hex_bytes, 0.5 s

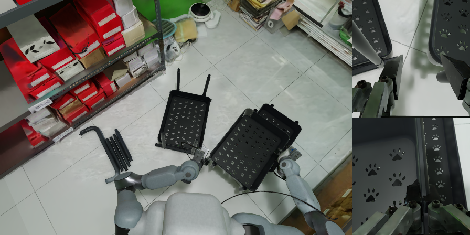R 690 1322 338, 29 79 54, 75 16 -64, 2. L 194 1248 287, 41 79 45, 85 -15 -51, 46. Camera 1573, 1 92 39, 100 -1 0

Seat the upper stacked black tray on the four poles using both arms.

80372D7B28A37DB71AFFF8729128307B97BA80E8B6
